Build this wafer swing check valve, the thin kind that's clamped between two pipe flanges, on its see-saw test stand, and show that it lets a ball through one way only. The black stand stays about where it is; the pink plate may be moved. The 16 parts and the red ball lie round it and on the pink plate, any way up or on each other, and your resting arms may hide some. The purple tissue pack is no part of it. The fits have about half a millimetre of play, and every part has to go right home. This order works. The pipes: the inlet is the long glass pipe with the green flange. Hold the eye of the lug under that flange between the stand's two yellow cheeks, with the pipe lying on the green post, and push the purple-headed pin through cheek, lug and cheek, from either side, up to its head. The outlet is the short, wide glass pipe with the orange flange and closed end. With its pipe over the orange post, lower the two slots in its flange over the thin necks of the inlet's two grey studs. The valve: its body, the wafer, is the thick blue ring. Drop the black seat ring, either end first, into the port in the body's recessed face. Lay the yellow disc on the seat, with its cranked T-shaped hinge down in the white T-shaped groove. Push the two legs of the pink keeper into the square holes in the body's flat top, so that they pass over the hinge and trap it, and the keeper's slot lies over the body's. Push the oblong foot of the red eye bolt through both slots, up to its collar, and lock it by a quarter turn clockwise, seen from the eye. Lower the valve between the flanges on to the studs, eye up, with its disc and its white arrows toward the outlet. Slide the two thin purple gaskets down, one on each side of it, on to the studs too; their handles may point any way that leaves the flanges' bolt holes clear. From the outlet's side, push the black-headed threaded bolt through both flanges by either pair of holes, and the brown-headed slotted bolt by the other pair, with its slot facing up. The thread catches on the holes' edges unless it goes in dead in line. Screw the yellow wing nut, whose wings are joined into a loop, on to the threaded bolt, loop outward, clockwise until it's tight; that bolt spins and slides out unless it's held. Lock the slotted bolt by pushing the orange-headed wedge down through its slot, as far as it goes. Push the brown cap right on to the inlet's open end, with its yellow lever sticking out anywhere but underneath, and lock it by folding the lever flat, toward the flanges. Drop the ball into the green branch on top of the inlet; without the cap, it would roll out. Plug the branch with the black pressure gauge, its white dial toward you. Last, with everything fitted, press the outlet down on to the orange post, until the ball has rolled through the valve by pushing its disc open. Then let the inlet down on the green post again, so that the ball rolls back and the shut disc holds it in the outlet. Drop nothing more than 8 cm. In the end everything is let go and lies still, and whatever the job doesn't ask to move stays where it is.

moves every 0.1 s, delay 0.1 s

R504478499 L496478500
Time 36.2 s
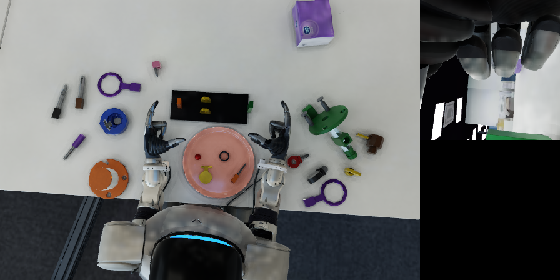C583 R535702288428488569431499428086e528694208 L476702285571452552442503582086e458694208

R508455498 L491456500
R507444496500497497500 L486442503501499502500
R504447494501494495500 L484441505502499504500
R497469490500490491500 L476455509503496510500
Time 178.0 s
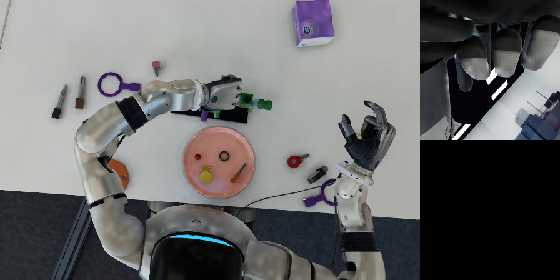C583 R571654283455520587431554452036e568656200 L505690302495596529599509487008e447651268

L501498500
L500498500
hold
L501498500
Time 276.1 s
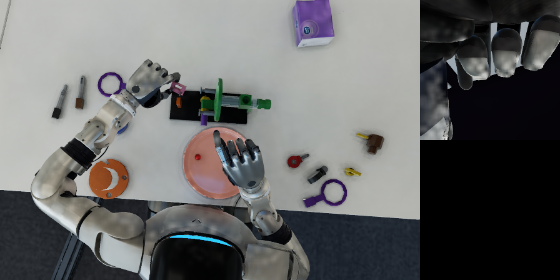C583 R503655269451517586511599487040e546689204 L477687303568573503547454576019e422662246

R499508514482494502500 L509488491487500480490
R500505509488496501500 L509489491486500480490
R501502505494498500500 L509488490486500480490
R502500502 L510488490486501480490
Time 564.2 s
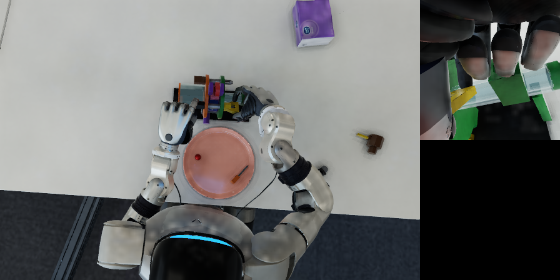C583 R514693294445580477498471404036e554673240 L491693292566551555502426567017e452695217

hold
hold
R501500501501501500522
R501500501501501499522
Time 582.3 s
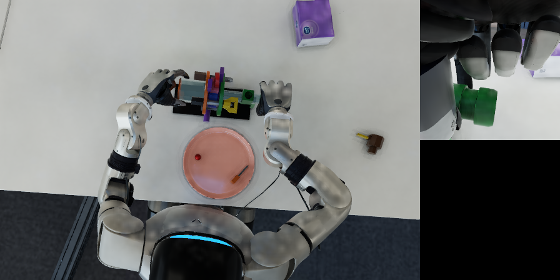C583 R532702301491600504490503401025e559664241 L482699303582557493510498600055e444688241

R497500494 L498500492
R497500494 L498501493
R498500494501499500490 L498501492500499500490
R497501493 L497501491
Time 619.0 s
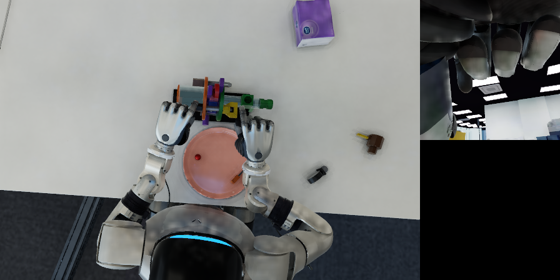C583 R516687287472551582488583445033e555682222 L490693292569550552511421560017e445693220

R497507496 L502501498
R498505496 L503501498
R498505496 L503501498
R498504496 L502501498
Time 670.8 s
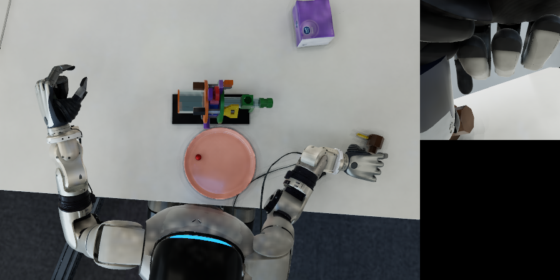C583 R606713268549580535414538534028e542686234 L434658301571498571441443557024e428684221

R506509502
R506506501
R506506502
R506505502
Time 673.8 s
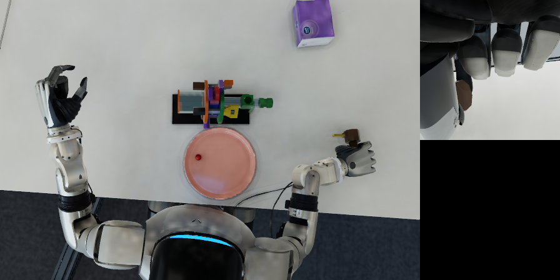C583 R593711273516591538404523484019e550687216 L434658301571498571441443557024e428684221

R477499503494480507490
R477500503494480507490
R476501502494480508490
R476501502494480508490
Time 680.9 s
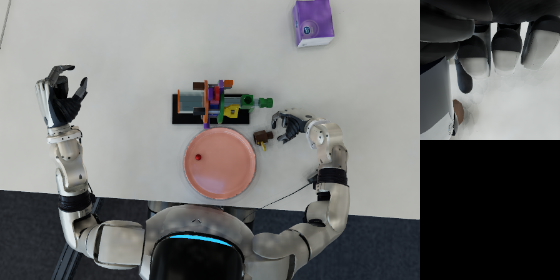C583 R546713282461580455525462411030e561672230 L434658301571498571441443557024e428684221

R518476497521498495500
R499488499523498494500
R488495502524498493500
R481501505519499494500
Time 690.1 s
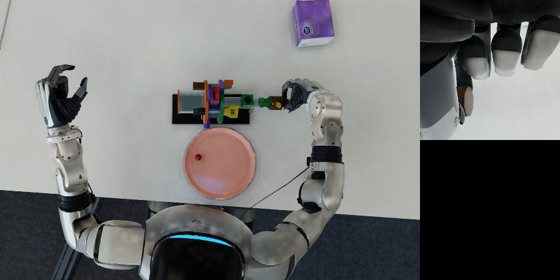C583 R547705301466587465502463407019e556668242 L434658301571498571441443557024e428684221

R498500500
R496500500
R494500500
R494500500
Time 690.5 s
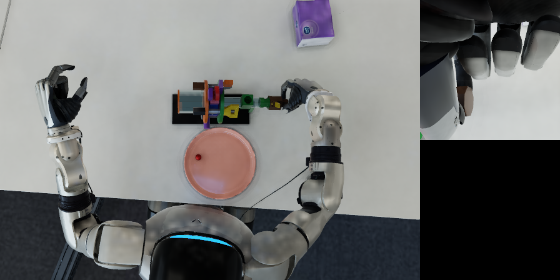C583 R546705301466587465502463407019e556668242 L434658301571498571441443557024e428684221

R495500500
R495500500
R497500500
hold
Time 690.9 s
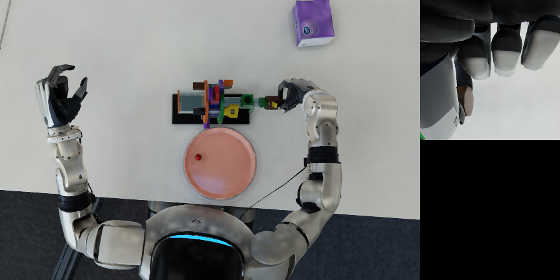C583 R544705301466587465502463407019e556669242 L434658301571498571441443557025e428684221

hold
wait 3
R498500500
R496500500
R494500500
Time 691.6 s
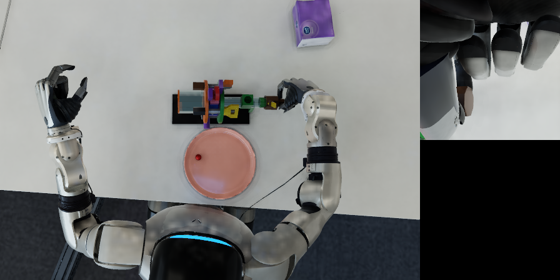C583 R543705301466587465501463407019e556669242 L434658301571498571441443557025e428684221

R494500500
R494500500
R494500500
R496500500
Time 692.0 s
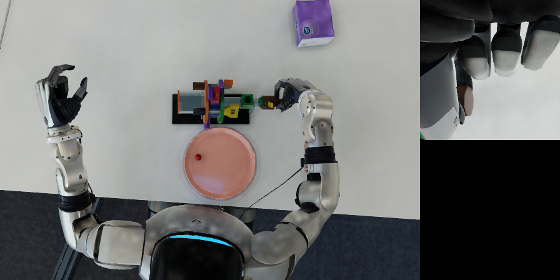C583 R542705301466587465501463407019e556669241 L434658301571498571441443557025e428684221

R497500500
R497501500
R497501500
R497501500
R497500500
R497500500
R497500500
R498500500
hold
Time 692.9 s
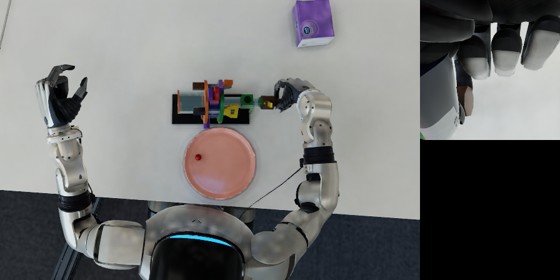C583 R541705301466587465501463407019e555670241 L434658301571498571441443557025e428684221

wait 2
R499500500500499500520
R499500500500499500520
R499500500500499500514
R502499500
R502499500
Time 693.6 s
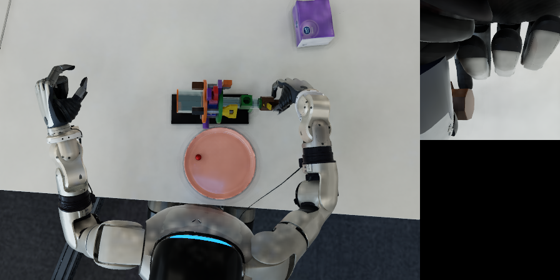C583 R541705301467587464502463407031e555669242 L434658301571498571441443557025e428684221

R502499500
R502499500
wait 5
R505489505
R509478509
R509482507
R506494502
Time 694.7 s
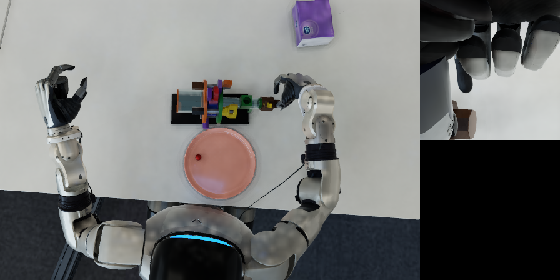C583 R542700303467588465503464407031e555667243 L434658301571498571441443557025e428684221

R503501499
R502501500
hold
hold
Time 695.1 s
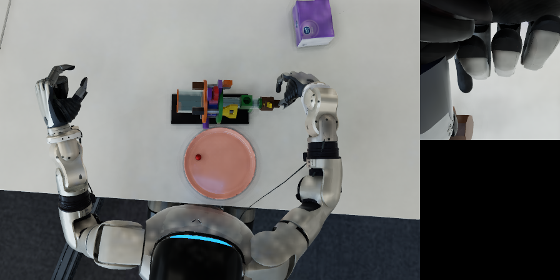C583 R543699303467587465503463407031e555666244 L434658301571498571441443557025e428684221

hold
hold
hold
R498496500507500503500
R496492500514499506500
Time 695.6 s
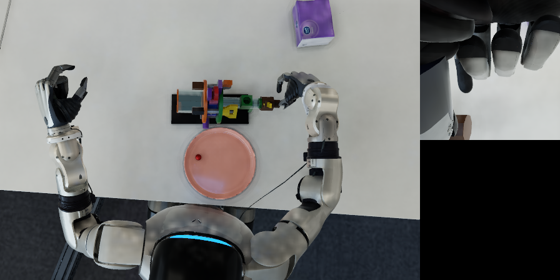C583 R543699303466588466502464407032e556667242 L434658301571498571441443557025e428684221

R494489500519499508493
R493488500521499508493
R493489499522499508486
R494489498522500508489
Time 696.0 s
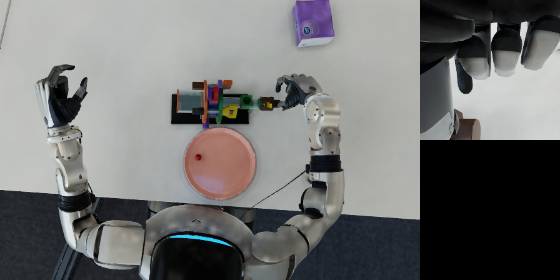C583 R541697302458590485505486401022e558671235 L434658301571498571441443557025e428684221

R495489496522501508488
R497489494522501508492
R498489492522502507500
R498490491522502507500
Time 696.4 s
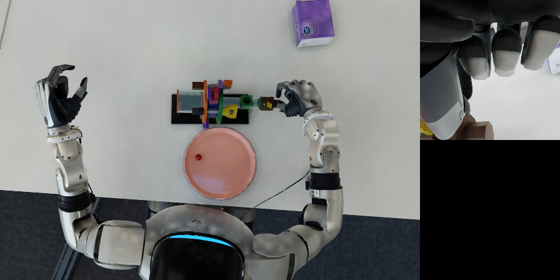C583 R540695300451587505503507400008e559676228 L434658301571498571441443557025e428684221

R497492488522503507500
R496495487522503508500
R491496491516502505500
R487496496509501502500
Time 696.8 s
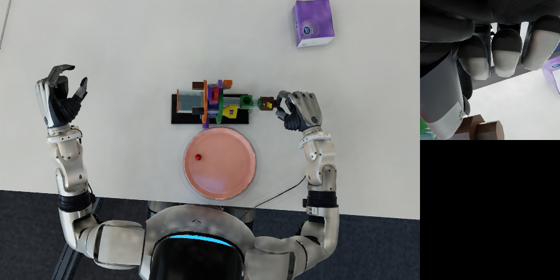C583 R540694296443578527497531405007e558680219 L434658301571498571441443557025e428684221

R485497498503500500500
R485500497
R484504497
R483506497
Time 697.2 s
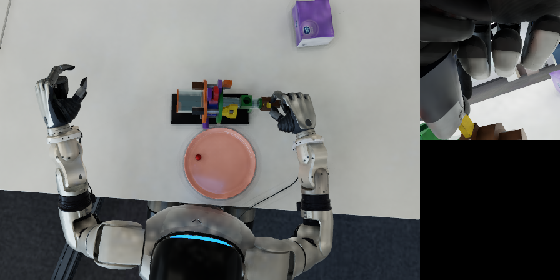C583 R535691296442575533495537407007e556682217 L434658301571498571441443557025e428684221

R483508498
R484509499
R486511500
R489511500
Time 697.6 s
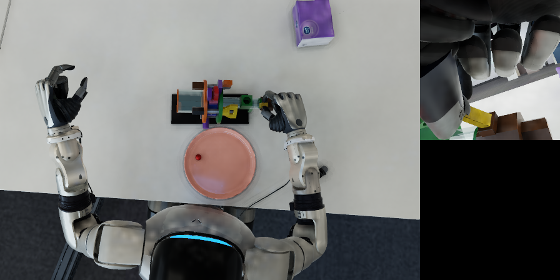C583 R531693296442575532495536407007e554684218 L434658301571498571441443557025e428684221

R491511500
R494512500
R495512500
R496513500
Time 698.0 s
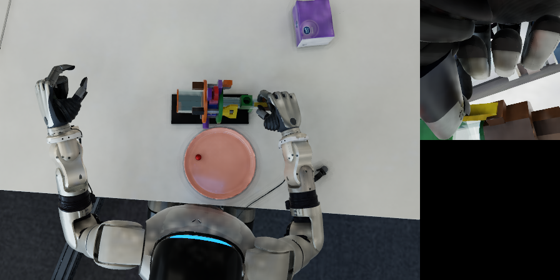C583 R528695297442575532496537407007e553685219 L434658301571498571441443557025e428684221

R496511500
R496510498
R497509496
R497509495
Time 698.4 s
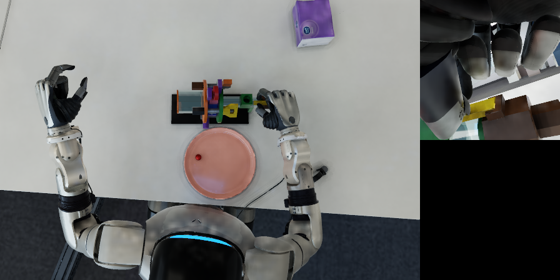C583 R528695298443575534495538408007e553685220 L434658301571498571441443557025e428684221

R497509495497499499500
R497509496497499499500
R497509496497499499500
R497508496
R498507496
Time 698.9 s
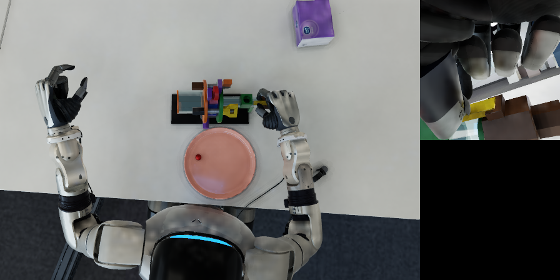C583 R528695298443575534496539408007e552685220 L434658301571498571441443557025e428684221

R498507496
R498507496
R498507497
R498507497
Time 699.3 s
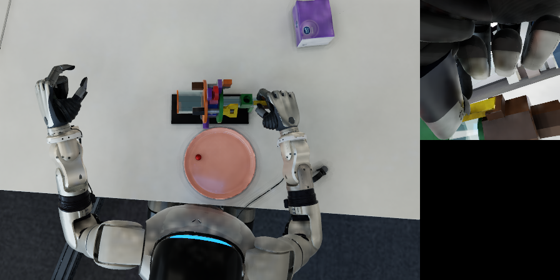C583 R528695298443575535495539408007e552685220 L434658301571498571441443557025e428684221

R498507497497499500500
R498507497
R498507497
R498507497
R498506497497500500500
R499499494497500500500
R500492491497500500500
R500485489
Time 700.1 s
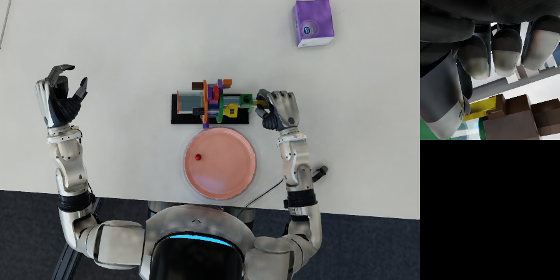C583 R528696297443576532496536407007e552685219 L434658301571498571441443557025e428684221

R502474492
R503477497503500501500
R502485499503500501500
R502492501
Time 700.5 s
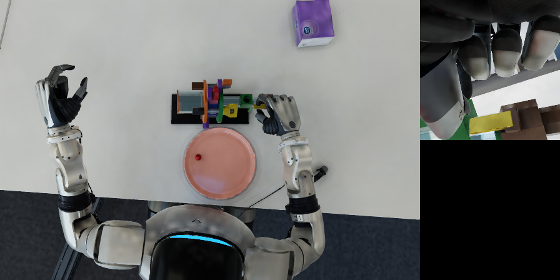C583 R527692294444577529497534406007e554684217 L434658301571498571441443557025e428684221

R502492501503501501500
R502493502
R502493502
R501495501
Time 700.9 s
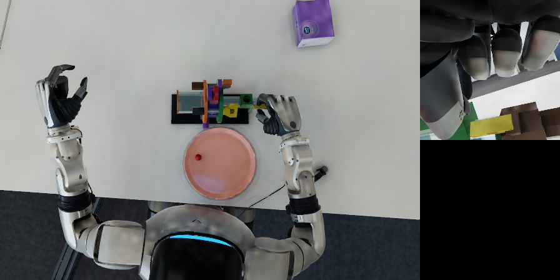C583 R528692294443577530497534406007e554684217 L434658301571498571441443557025e428684221

R501496501
R500497501
hold
hold
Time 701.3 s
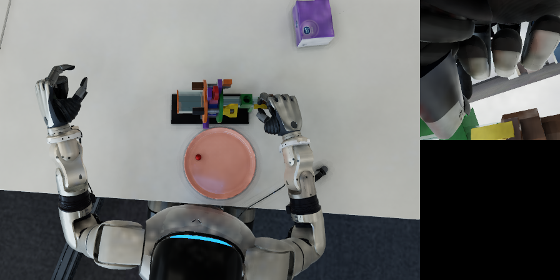C583 R528691294443576531496536407007e554684217 L434658301571498571441443557025e428684221

hold
hold
R492499487498496498500
R485498474496492497500
R479498465495489496500
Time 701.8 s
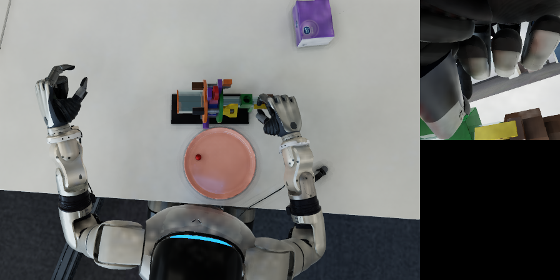C583 R527690292443577529499535406007e554684215 L434658301571498571441443557025e428684221

R475500465495488497505
R473504466494487496505
R474507469494487496500
R474511471493486495506
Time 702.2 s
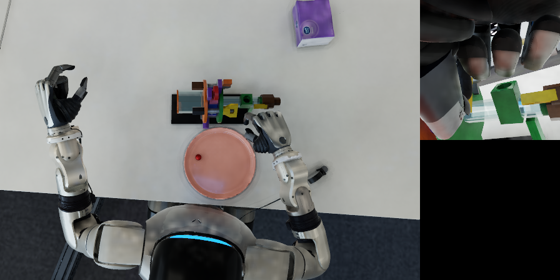C583 R519690280442580516513529405007e555683209 L434658301571498571441443557025e428684221

R473515472492485495506
R476515476493487495500
R475519478493486495512
R473523479492485495512
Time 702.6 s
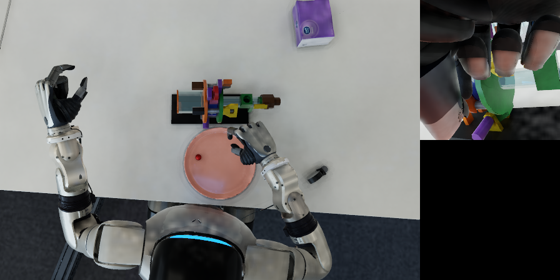C583 R509694272445584500531520407015e556682209 L434658301571498571441443557025e428684221

R478521483493487496507
R478525486492487496506
R478527489493487495505
R478527490493488495500
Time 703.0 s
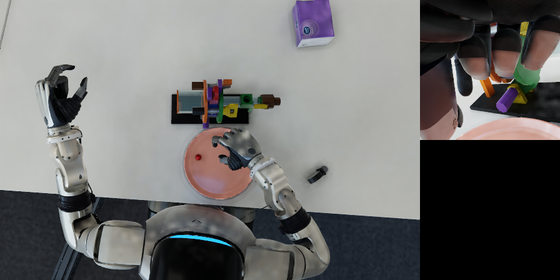C583 R501701268450586486546512412023e554684212 L434658301571498571441443557025e428684221

R483526493493490496500
R486524496494492497500
R489521498495493497500
R491518498496494498500
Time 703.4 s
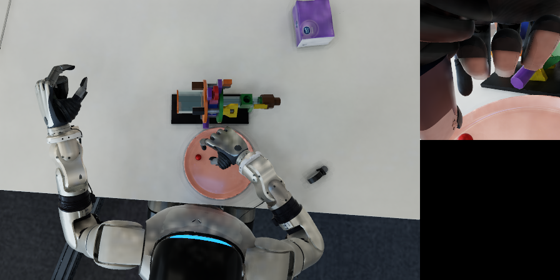C583 R496707267455586477554506416023e552685216 L434658301571498571441443557025e428684221

R493514499497495498500
R493513498498496499500
R493511498498496499500
R493511498498496499500
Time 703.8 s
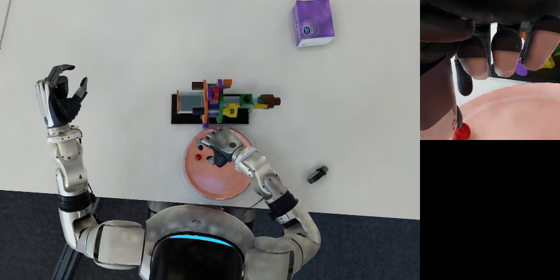C583 R494711267458586473558503419023e551686220 L434658301571498571441443557025e428684221

R493510499498496499500
R494509498498497499500
R496506498
R498504497
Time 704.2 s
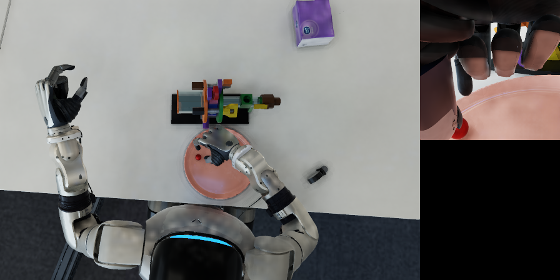C583 R493713268459586470561501421023e550686221 L434658301571498571441443557025e428684221

R498502497
R498502497
R498502498
R498502498
R499502498
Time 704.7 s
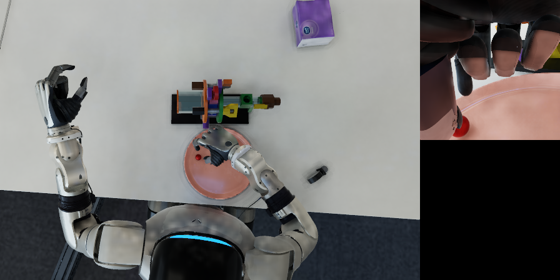C583 R493714267460586470561501421023e550686222 L434658301571498571441443557025e428684221

hold
hold
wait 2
R498505499
R496508498
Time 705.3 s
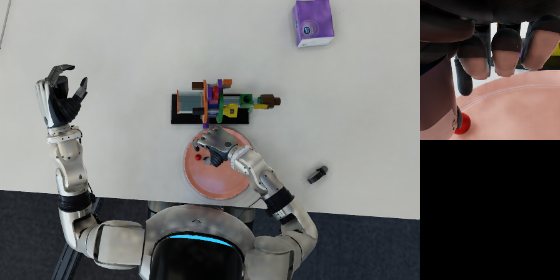C583 R492714267460586469562500421023e550686221 L434658301571498571441443557025e428684221

R496510497
R497508497
R497507497
R496507497
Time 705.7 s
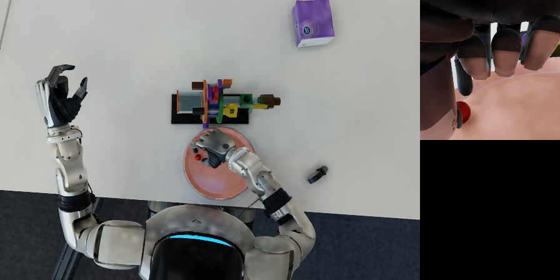C583 R491717266460586469561500421023e548687221 L434658301571498571441443557025e428684221

R496507497
R497507498
R499504498
R499502499
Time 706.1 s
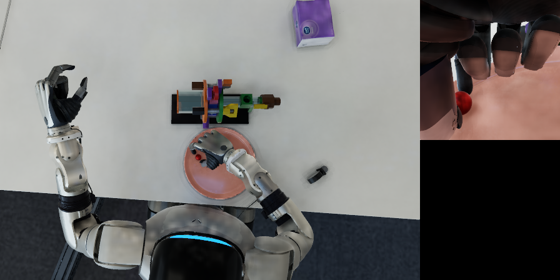C583 R490719265460586469561500421023e548688221 L434658301571498571441443557025e428684221

R500500499500500500475
R500500500500500500475
R500500500500500500487
R500500500500500500487
